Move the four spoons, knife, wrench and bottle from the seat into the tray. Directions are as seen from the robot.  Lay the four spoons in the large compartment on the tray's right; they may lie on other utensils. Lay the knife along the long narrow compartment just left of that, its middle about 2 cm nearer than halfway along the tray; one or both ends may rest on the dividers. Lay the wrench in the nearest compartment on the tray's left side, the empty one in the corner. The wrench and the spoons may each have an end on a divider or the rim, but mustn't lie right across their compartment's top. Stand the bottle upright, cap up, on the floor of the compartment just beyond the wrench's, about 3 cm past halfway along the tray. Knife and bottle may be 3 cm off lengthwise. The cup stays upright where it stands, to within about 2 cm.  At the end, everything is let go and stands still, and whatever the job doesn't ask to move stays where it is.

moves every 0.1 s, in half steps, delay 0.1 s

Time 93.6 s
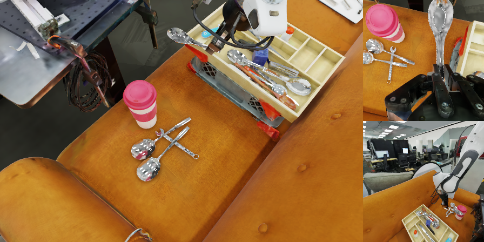C563 R515615359466592518548501588014e470460369

R506504505
R504504502
hold
hold
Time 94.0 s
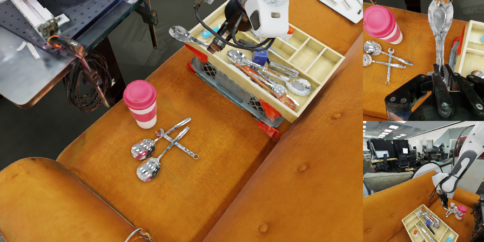C563 R516616360465592520549500587014e471460369

hold
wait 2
R517502510500516500490
R536504520500532500490
R551508528502544502490
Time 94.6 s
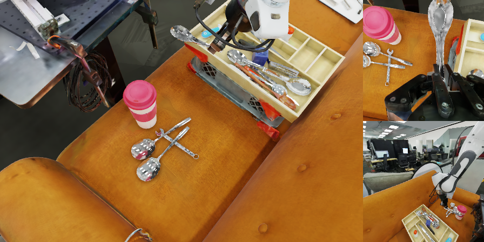C563 R518616361467592522555500583014e471461368

R559512533502550502490
R561516531502552502490
R561518531502552502490
R561520529502554502490
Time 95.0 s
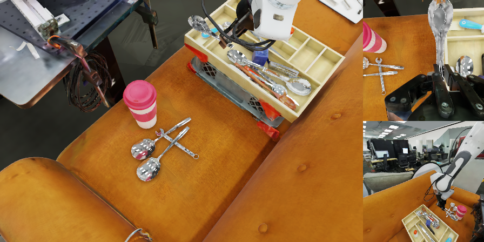C563 R527617367473591531575500566014e473464368

R561522529502554502490
R560526525500554502490
R556532522500554500490
R556548520498542498490
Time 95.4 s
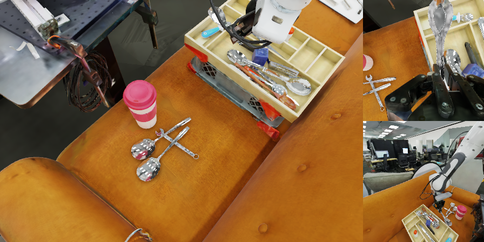C563 R535618372481590540591501542014e475468367

R554560518496528498490
R551578516496516498490
R547590513496508498490
R543596511494504497490
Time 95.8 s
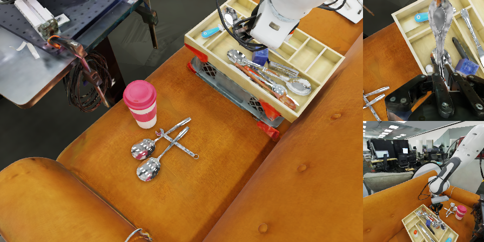C563 R541626376485589543595501532014e479475367

R539592508494502497490
R534580504492502497490
R526568499493500495490
R521558494493500495490
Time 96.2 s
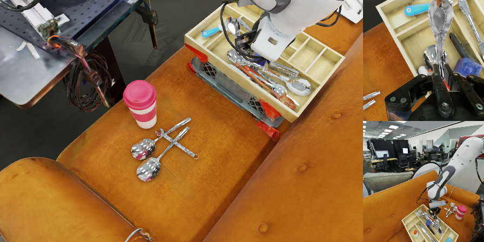C563 R544637378485589544595501531014e482485366

R515548492492500497490
R513542489492500497490
R511536491492498497490
R509532491492498497490
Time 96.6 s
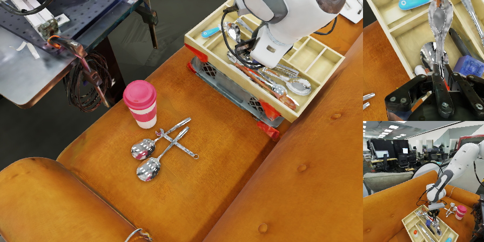C563 R545641378486589544595501530014e484490366

R507532491492498497490
R505532491492498497490
R505532491492498497490
R505528491490498497490
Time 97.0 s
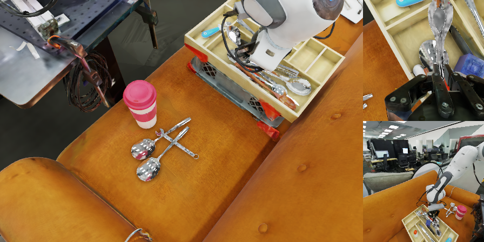C563 R546644379486588544595501530014e484493366

R505522491490498497490
R505518491490496497490
R503514490490496497490
R503512490490496497490
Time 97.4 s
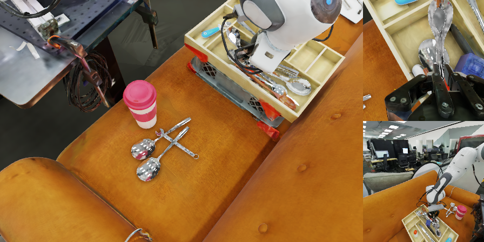C563 R546645379486589544595500530014e484494366

R501512488490498497490
R499512490492498497490
R497508494
R494504495
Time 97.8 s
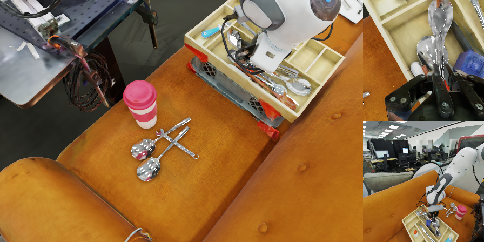C563 R547647378487590541595500530014e485494367

R494500497
R496498498
R496498500
R496498500
R496498502
R496496502
R498496502
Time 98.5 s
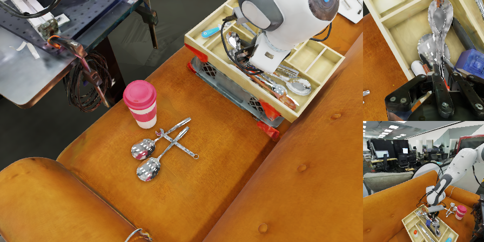C563 R546647377487591540595500531014e485495368

R498496500
R500496500
R500496500
R500496500
R500496500
R500496500
R500496500
R500496500
R498496500
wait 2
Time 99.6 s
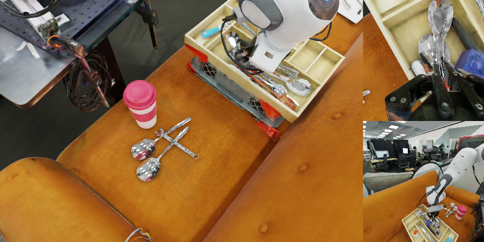C563 R546647377487591540595500531014e485494367

hold
hold
hold
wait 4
R502500500500498500514
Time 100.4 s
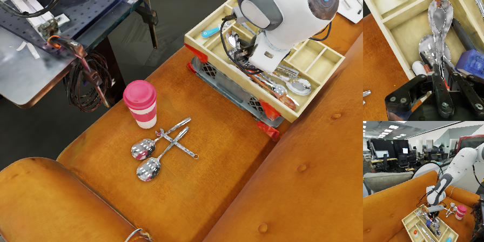C563 R546647377487590541595500531014e485494367

R502500500500498500512
R502500500500500500512
R502500500500500500505
hold
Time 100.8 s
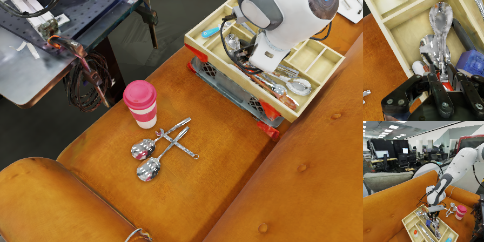C563 R546647377487590541595500531026e485494367

hold
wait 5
R503474488
R505446474
R488420460500484496500
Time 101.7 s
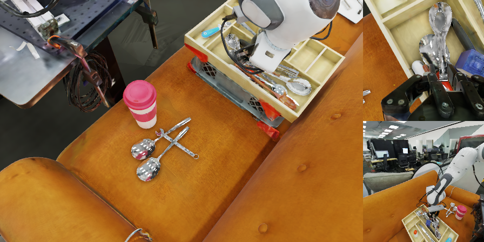C563 R548645376488591540595499531026e484492367

R465404452501466494500
R438414445499454494500
R420428441499450494500
R426454457498462496500
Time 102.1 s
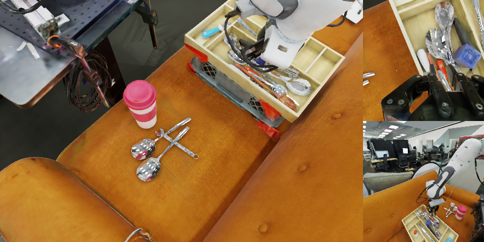C563 R545633368486592536588495547026e481484365

R422474457500462496500
R419488453499460494500
R431494456499464494500
R429496448499462492500
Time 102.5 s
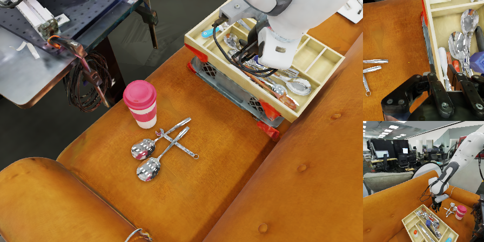C563 R535631361481592534577493563026e477477362

R430496442497460490500
R439496449497464492500
R436494446497464490500
R434494442495460487500
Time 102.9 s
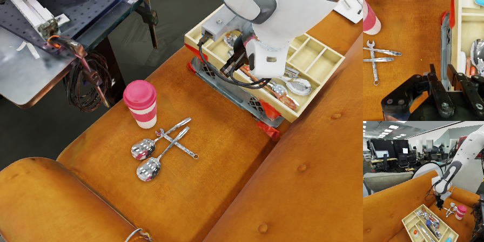C563 R526631353479593530564490576026e474474359

R441494449495464489500
R438494447497462490500
R434494442497460488500
R443494449497464490500
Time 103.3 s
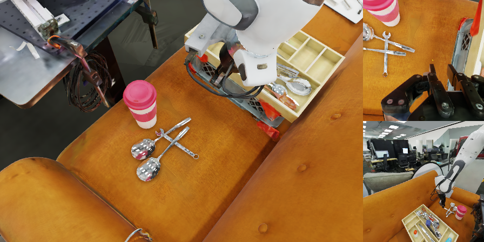C563 R517631345479594525548488587026e471472356

R438494445497464488500
R436494440495460487500
R445494450497464490500
R440494447497462490500
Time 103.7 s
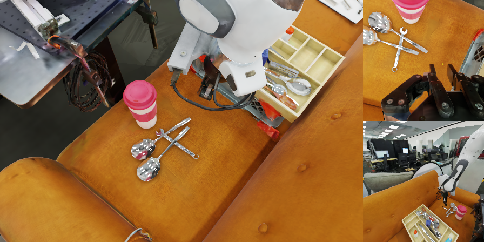C563 R508631336479596520531487594026e467469352

R438496443497458488500
R449496450497464488500
R446504448497462488500
R442510445496456485500
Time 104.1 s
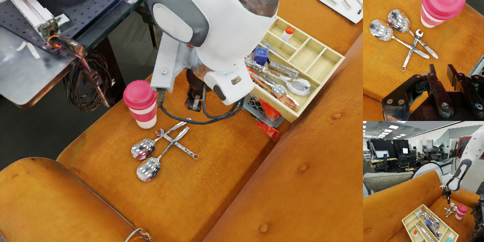C563 R499631329480597516512486598026e463468349

R442524443496450485500
R442536443496446483500
R449552450498446484500
R457568455498444484500
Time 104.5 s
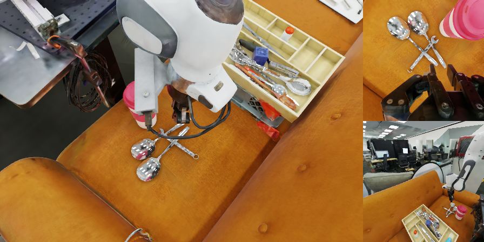C563 R490634320483598509486488598026e460469344

R466588462498446484500
R476600467498446484500
R489582477497460488500
R499588476497462488500
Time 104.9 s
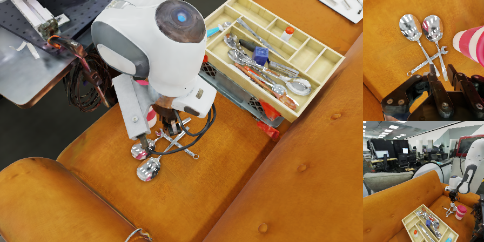C563 R484645317488599506461490592026e459476339

R503594474497460488500
R505588474495464489500
R503596474495462487500
R503598474495462487500
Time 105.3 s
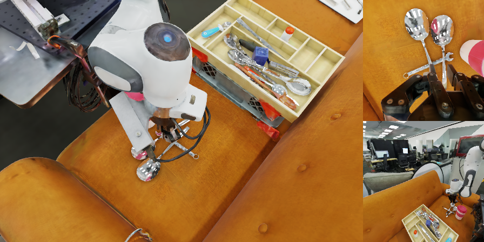C563 R483654315492600503445493583026e460486336

R503594474495464489500
R505574476497474492500
R506566479497478492500
R508558479497478492500
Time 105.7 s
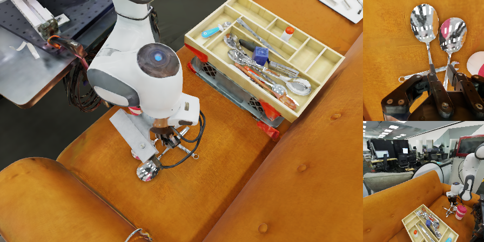C563 R482664314494600502434495575026e460495334

R506554481497480492500
R504550482497482492500
R504546484497484492500
R504544484497486492500
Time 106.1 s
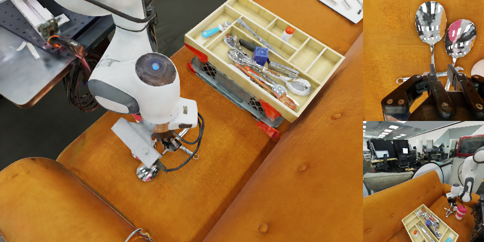C563 R482669313497600501428497569026e460501333

R504542484497486494500
R504540484499488494500
R504538486499488494500
R506532487499490494500
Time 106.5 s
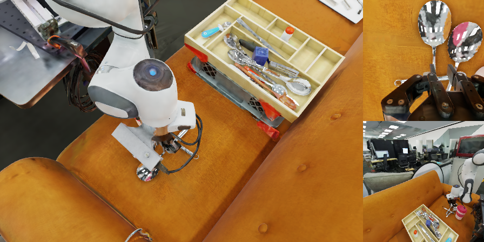C563 R481672312497600501425498566026e460504332

R505526489499494494500
R507520491499496494500
R509518493498496496500
R507516495498496496500
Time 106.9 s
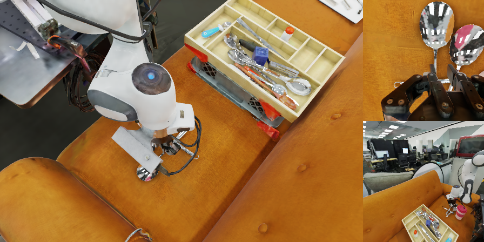C563 R481673312498600500424498565026e459506332

R507516495498496496500
R505516494
R502512496
R500508496
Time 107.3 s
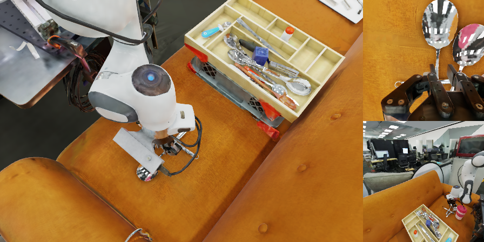C563 R482675312500600500423500564026e459507332

R498502496
hold
hold
hold
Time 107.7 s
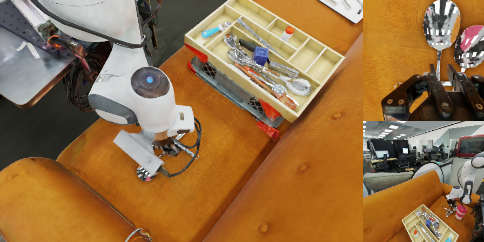C563 R482676311500600500423500563026e459509332

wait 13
R500498504
R498498504
hold
hold
hold
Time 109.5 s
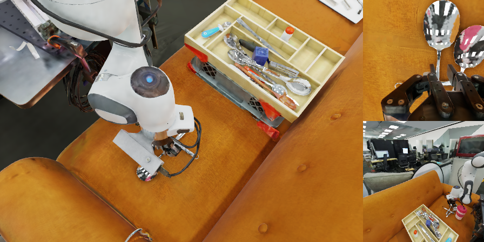C563 R482675311500600500423500563026e459508331

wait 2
R502512500
R500520500500498500500
R500528500
R500532500
R502538498
R504542496
R507542493
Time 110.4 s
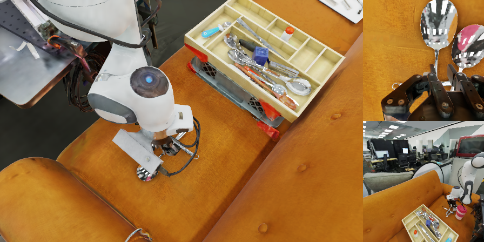C563 R481676312500600500423499563026e459509331

R507540493
R507538493
R507534493
R507530493
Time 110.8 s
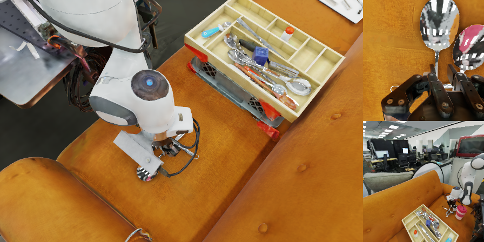C563 R481679312499600500422499563026e459511332

R507526493
R507524493
R507524493
R505522494
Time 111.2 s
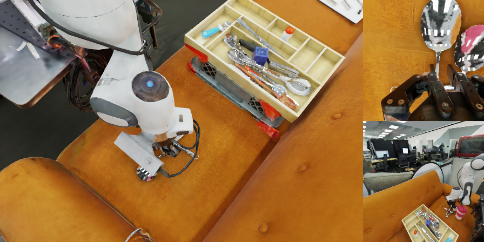C563 R482680312500600500422500563026e459513332

R502516496
R502510498
hold
hold
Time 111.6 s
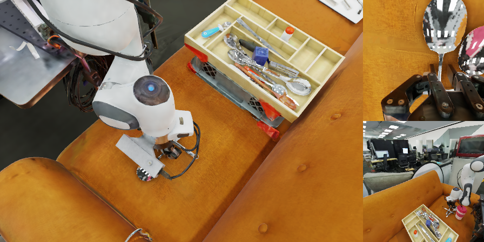C563 R482683311500600500422500562026e459515332

R500496500
R500494502
R498496502
R498496502
R498496502
R498496502
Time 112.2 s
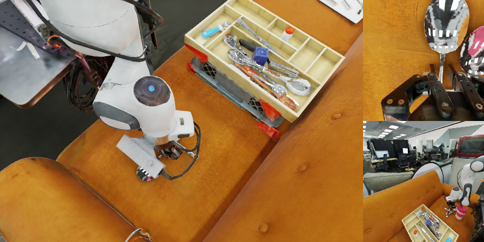C563 R482683311500600500422501563026e459516332

R498496502
R498496502
R498496502
R498496502
R498494502
R498494502
R498494502
R498496502
R498496502
hold
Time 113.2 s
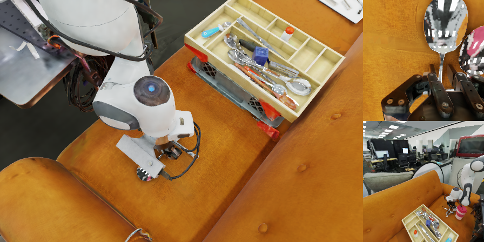C563 R482682311500600500422500563026e458515332

hold
hold
hold
hold
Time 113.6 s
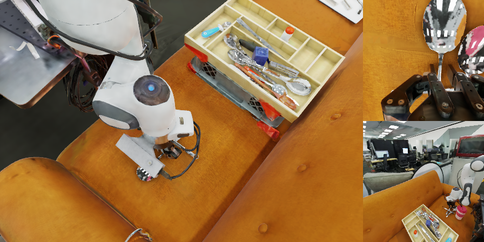C563 R482682311500600500422500563026e459515332

R500502500500498500474
R500502500500498500474
R500502498500498500477
R500502498500500500486
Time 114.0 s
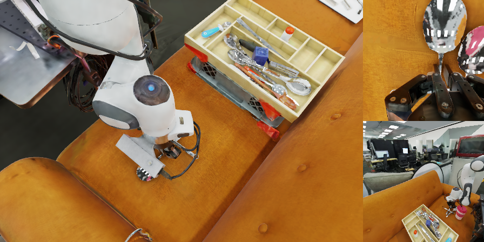C563 R482682311500600500422500562010e459515332

R500502500500500500490
R500502498500500500491
R500502498500500500491
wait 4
R502480498
R502458500
R502428500
R500404504
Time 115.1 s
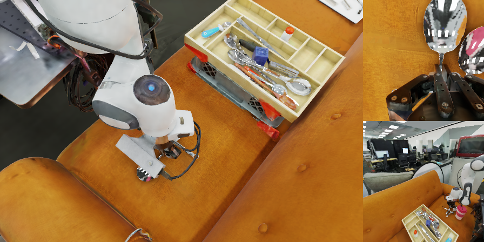C563 R483680310500600500422500562009e458511331

R497372506500506500491
R495350509502510500491
R490334513502520498490
R490326517502530498491
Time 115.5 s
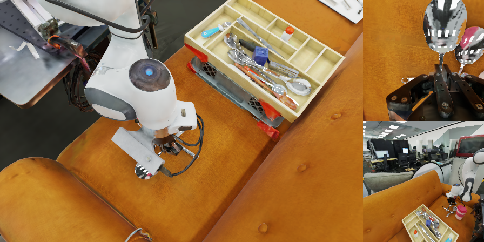C563 R484663309501600499423501564009e457497332

R499328530502538498491
R507332543502542498491
R533354568502546498491
R552376588502546498491
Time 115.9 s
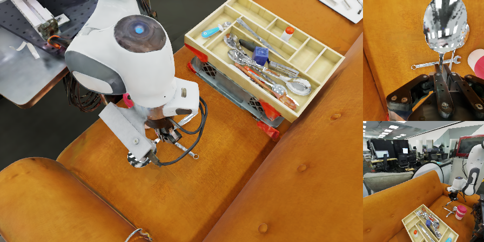C563 R486641311503600500436502577009e454477335

R549414582502538498491
R539444565500528500491
R524468541500520502491
R513480524498516502491
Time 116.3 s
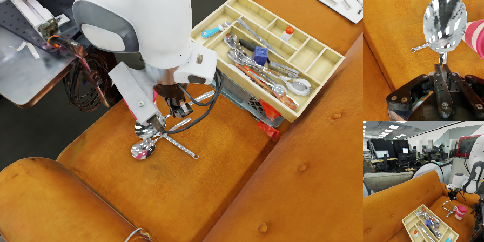C563 R493632322504600501446501584009e455467342

R513484514498514500491
R513484512498514500491
R517484512498512500491
R519484514496512500491
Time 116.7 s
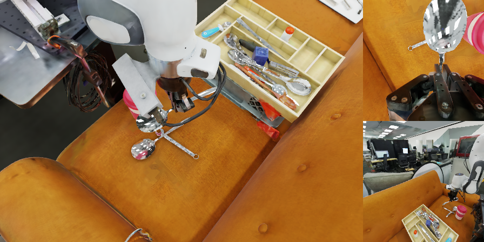C563 R494631324503600501449500586009e456466344

R515484512496510500491
R511486507496510500491
R508486503496508500491
R504486496496508500491
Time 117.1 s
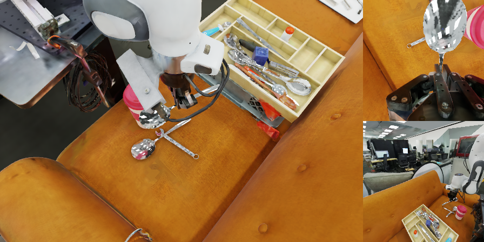C563 R496631326503600502450500587009e457465345

R504486496496508500491
R504488496496508500491
R504488498496506500491
R504492500
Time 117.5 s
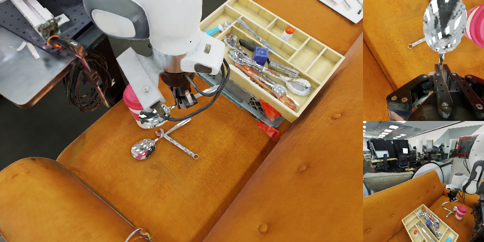C563 R496630326503600500452501588009e458464346

R502496500
hold
hold
hold
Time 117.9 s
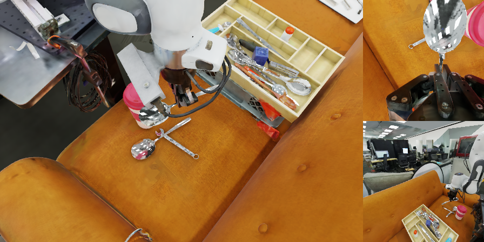C563 R496629326503600499453502588009e458463348

hold
R504502500
R504502500
hold
